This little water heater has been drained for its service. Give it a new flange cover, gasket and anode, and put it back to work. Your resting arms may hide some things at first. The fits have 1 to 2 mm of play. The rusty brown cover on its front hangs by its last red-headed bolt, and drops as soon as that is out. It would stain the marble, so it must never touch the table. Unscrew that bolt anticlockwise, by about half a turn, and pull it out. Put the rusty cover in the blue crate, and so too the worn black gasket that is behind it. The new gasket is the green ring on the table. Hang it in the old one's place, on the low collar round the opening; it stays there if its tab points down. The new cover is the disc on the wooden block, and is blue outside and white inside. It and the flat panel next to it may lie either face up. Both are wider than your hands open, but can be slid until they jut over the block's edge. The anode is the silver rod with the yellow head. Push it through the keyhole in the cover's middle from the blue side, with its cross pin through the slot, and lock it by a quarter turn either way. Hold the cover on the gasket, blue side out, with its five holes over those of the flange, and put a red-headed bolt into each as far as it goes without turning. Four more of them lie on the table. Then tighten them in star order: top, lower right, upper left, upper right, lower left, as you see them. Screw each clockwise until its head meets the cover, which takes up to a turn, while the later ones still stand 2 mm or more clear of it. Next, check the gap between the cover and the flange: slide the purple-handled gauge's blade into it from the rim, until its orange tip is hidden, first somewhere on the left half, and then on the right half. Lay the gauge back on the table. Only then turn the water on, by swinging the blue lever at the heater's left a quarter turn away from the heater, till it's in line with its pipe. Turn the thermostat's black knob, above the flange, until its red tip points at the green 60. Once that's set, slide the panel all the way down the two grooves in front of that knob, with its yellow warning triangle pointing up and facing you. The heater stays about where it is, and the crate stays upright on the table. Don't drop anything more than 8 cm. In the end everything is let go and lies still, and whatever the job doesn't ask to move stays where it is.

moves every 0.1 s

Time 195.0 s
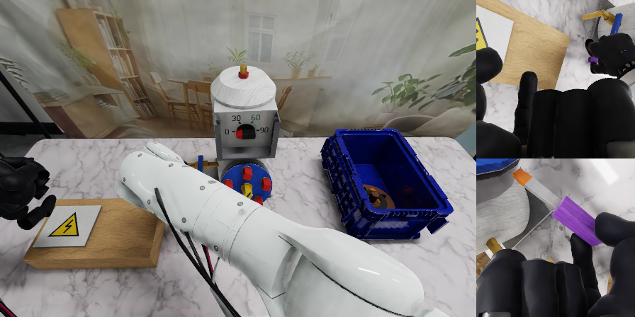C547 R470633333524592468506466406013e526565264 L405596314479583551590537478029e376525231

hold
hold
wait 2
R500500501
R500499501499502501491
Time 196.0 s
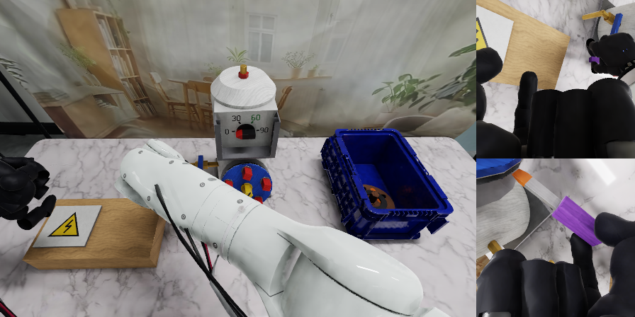C547 R470633333523591467504465406013e526564264 L405596314479583551590537478029e376525231

R506497503
R506497502
R506497501
R505498501
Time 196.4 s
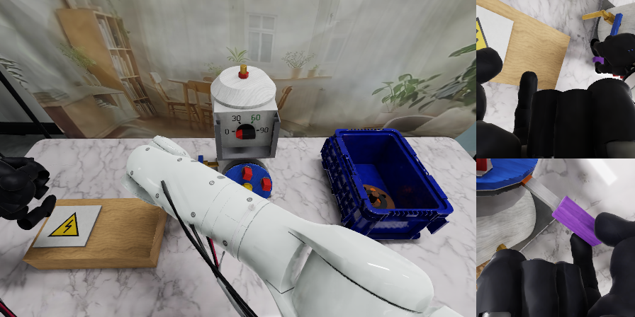C547 R473631334523591467503465406013e529565265 L405596314479583551590537478029e376525231

R505498501
R505498501e510498505
R506498501e510497506
R506497503
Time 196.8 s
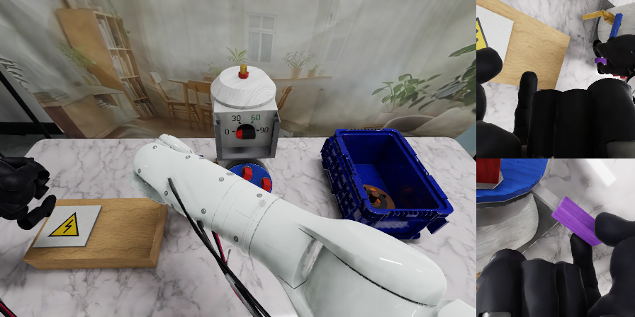C547 R475631334523591466503465407013e532565266 L405596314479583551590537478029e376525231

R502498501
hold
hold
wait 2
R491503498
